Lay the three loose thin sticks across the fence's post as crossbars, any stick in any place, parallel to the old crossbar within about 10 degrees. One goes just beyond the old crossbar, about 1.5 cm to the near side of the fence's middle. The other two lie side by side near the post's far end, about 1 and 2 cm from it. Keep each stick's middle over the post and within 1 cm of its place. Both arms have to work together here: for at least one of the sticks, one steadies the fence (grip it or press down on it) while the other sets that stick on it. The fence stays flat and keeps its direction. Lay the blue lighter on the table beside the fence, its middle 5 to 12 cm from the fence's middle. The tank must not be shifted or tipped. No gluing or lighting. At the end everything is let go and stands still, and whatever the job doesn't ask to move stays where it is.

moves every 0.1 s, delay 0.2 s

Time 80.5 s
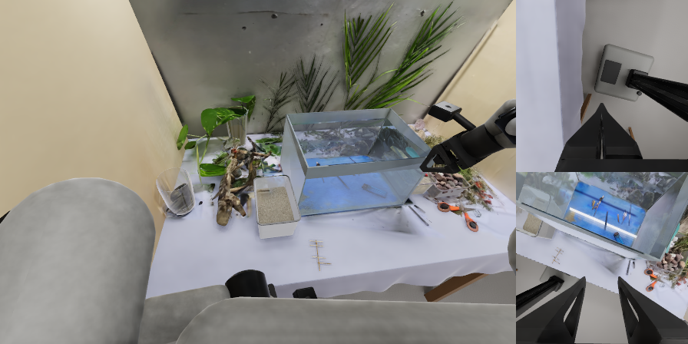C546 R604597351479591536586500550050e622562255 L511657281520598506524501403000e430585259

B512485513
B512485513
B512485513
B512484514
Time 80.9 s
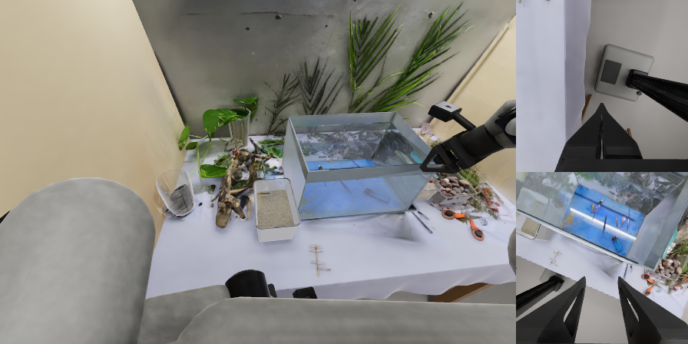C545 R607591350479591536587500550050e625556254 L513651280520598506524501403000e433579259

B512484514
B512484513
B512485513
B512485513
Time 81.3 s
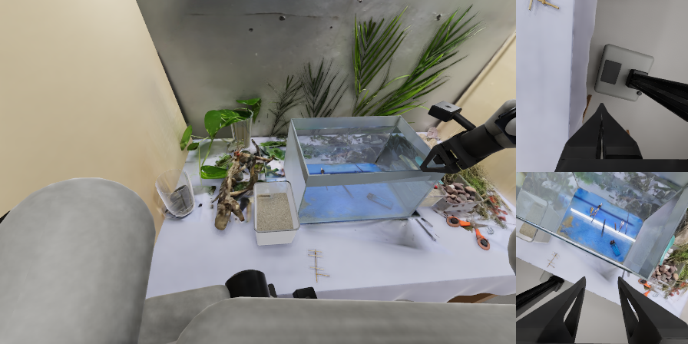C546 R603600348479591536587500550050e620565253 L509660279520598506524501403000e429588258

B512485513
B512485514
B512484513
B512484513
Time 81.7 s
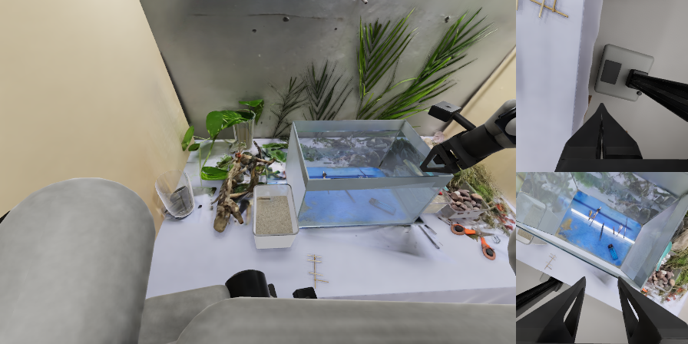C546 R604595350479591536587500550050e621560255 L510656281520598506524501403000e430584260

B512484513
B512485513
B512485514
B512485513
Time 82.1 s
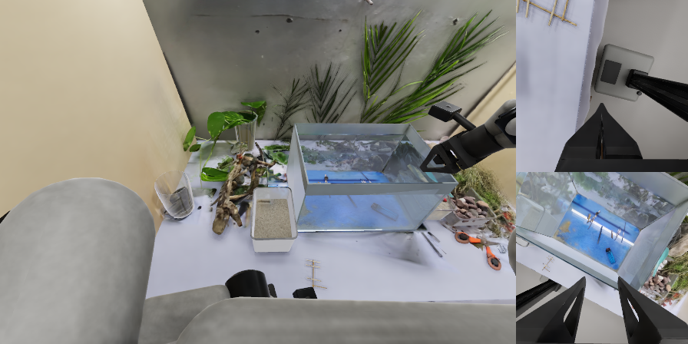C546 R606596350479591536587500550050e624561254 L513657280520598506524501403000e432584259

B512485513
B512484513
B512484514
B512484514
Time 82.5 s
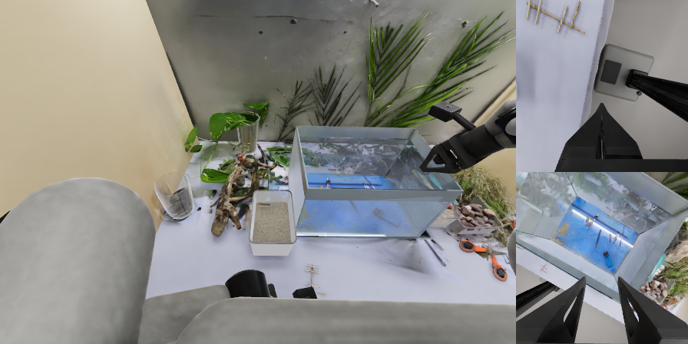C546 R602596347479591536587500549050e619561251 L508656278520598506523501403000e428584257

B512485513
B512485513
B512485513
B509488509
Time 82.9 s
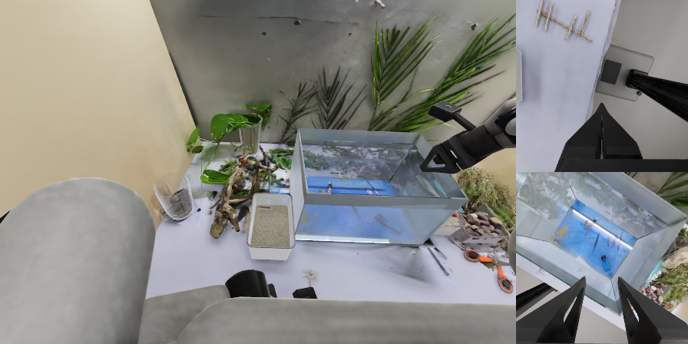C545 R605598349479591536586500550050e622563253 L511658279520598506524501403000e431586258

B505492505
B503496502
hold
hold
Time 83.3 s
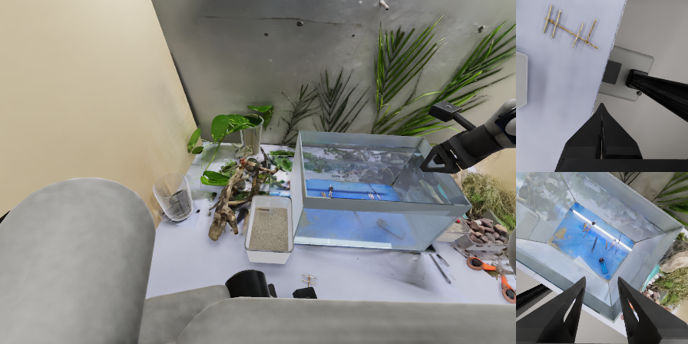C546 R603596351479591536587500550050e621561256 L510657282520598506524501403000e429585261

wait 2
R501515500494499498500
R501530500488498495500
R505526502490499493500
R508516507493499492500
R507521508492498492500
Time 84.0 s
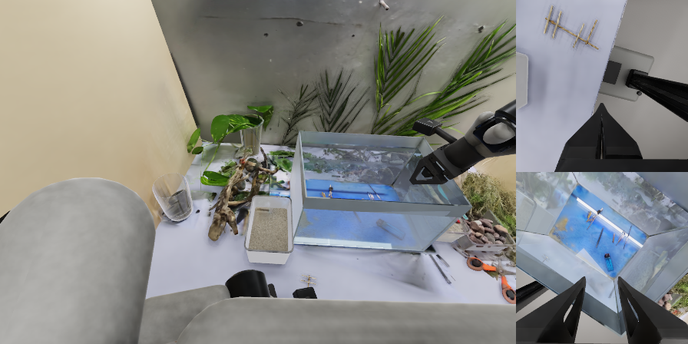C546 R602609346479595523585506552050e621560257 L511658280520598506524501403000e430586259

R504520505492498494500
R502520506492498494500e489487524
R503523508491498493500
R502518508493498494500
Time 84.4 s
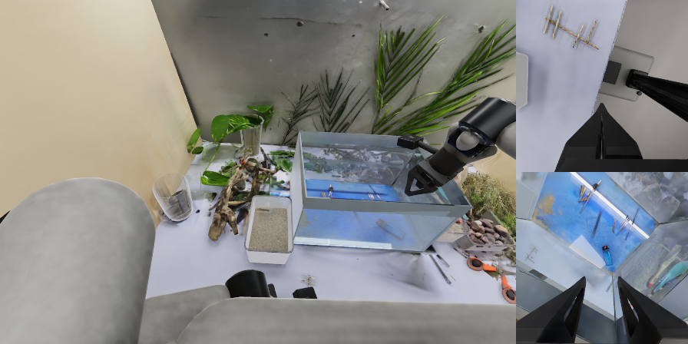C546 R604620346488599508584506554050e619554265 L511658280520598506524501403000e430586259

R499519508493498495500
R500527506491498495500
R499526504492498495500
R498527504494498496500
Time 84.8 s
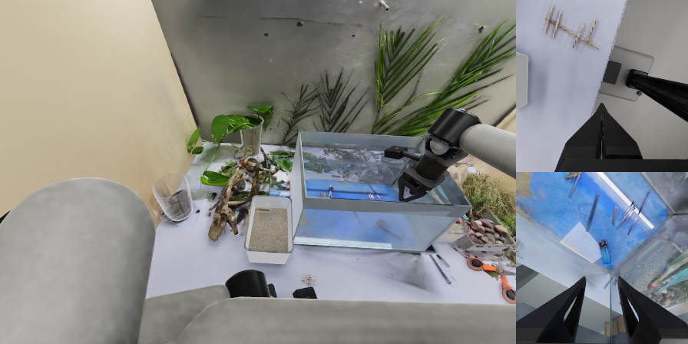C546 R606630348496600495584506555050e613553274 L511658280520598506524501403000e430586259

R499530504495498497500
R500523502497499498500
R498522500
R501523500
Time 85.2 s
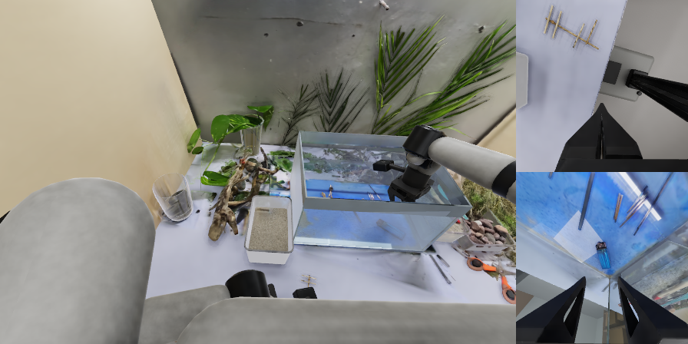C546 R606642348501599485583508555050e606557282 L511658280520598506524501403000e430586259

R504523499499500498500e491509506
R503516497e493504505
R500511499
R499508504
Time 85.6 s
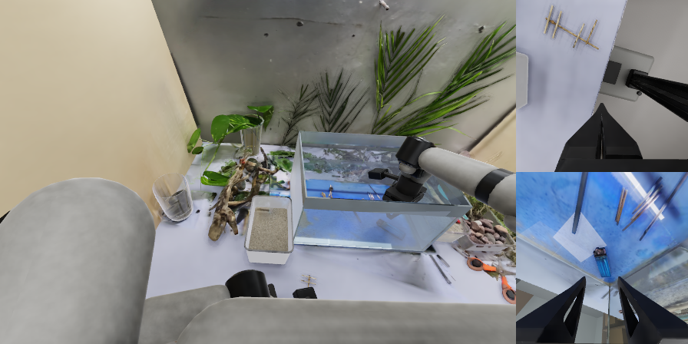C546 R606651348501599483583508556050e603561284 L511658280520598506524501403000e430586259

R502511501
R504511499
R503510499
R503508500
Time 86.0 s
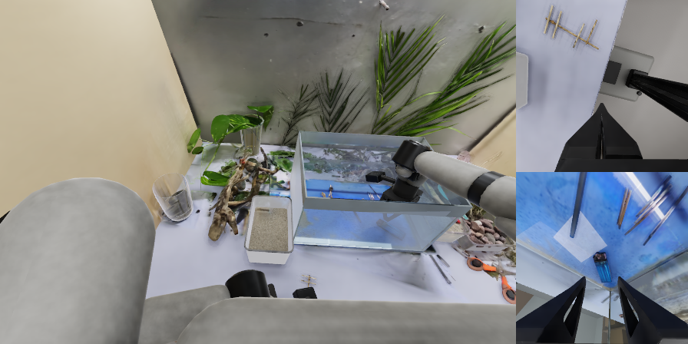C546 R605654348501599484583509556050e601563285 L511658280520598506524501403000e430586259

R503507501
R503508500
R503505500
R502502500
